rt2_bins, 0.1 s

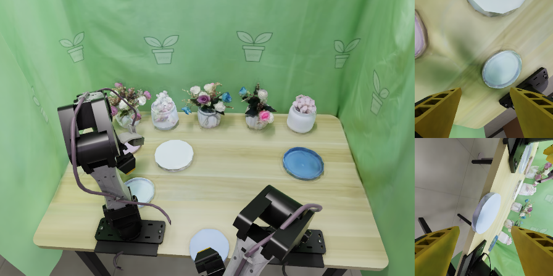R -108 -15 41, 78 24 -58, 49 34 80, 81. L 183 292 79, -15 -18 -97, -63 -74 23, 79. Camera -392 -39 823, 69 6 -72, 7 -100 -2

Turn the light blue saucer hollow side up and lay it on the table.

0 128 128 128 128 128 128 38 129 128 128 128 128 127 40
